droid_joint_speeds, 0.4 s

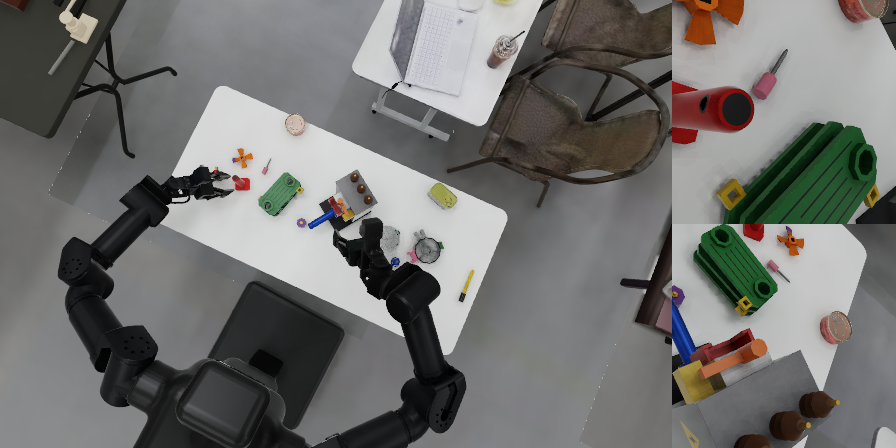R joints -63 -44 53 -99 -109 63 -27, 512 -69 306, 38 55 -74, 58 -77 -26, 69. L joints -22 62 -44 -74 39 9 -38, 492 386 71, 49 -52 -70, -73 -68 -1, 44. Camera 423 -72 1383, 9 4 -100, 45 -89 0

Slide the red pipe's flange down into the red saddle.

[0.00, 0.00, 0.00, 0.00, 0.00, 0.00, 0.00, 0.35, -0.11, -0.20, -0.04, 0.20, -0.11, 0.01, -0.04, 0.58]
